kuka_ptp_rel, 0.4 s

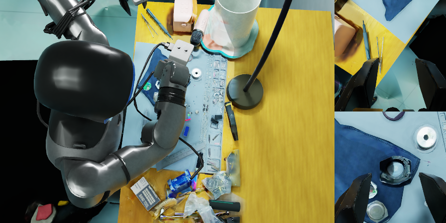R joints -90 23 60 40 90 66 -36, 169 192 54, 12 34 -93, 94 -34 0, 54. L joints 96 62 72 -5 -38 -17 -68, 47 352 139, 20 -29 -94, -83 -56 0, 42. Camera 165 -155 915, -2 27 -96, 100 6 0

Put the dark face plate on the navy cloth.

R: PTP_REL {A1 1.36, A2 -11.66, A3 0.83, A4 -11.11, A5 -4.55, A6 1.32, A7 9.63}
R: GRIP(53.5)
L: PTP_REL {A1 0.00, A2 0.06, A3 -0.01, A4 -0.01, A5 -0.07, A6 0.06, A7 0.02}
L: GRIP(42.3)
